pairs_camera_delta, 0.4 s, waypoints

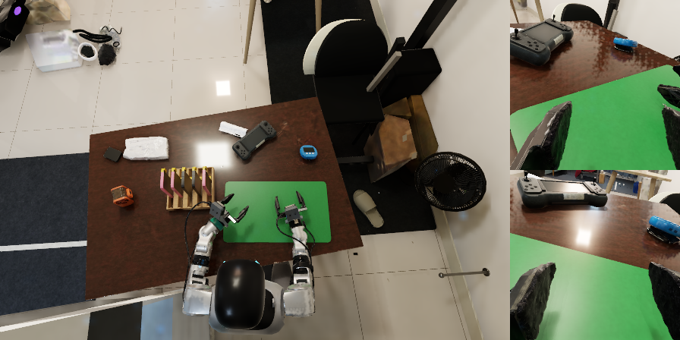R 134 111 1137, -24 -89 40, 96 -27 -1, 78. L -63 127 1096, 69 -66 30, 72 58 -38, 78. Camera 1151, -1 -35 -94

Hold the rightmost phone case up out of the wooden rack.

L: position x=-14 y=+1 z=-2 rotation rx=+1.2 ry=-2.1 rz=-4.7 grip=-17
